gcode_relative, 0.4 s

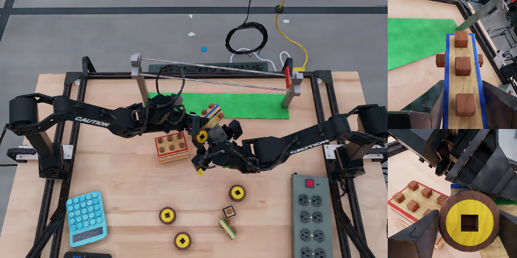R 67 -8 137, 61 63 -48, 71 -70 -2, 51. L 129 -10 132, 29 -85 -44, -51 -52 68, 31. Camera -304 2 1023, 41 1 -91, 0 -100 -1

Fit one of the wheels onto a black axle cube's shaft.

T1 G91 G1 X3.0 Y1.0 Z-2.5 A0.3 B-0.1 C0.4 S11.0
T2 G91 G1 X3.2 Y1.7 Z-2.5 A0.0 B0.0 C0.0 S0.0
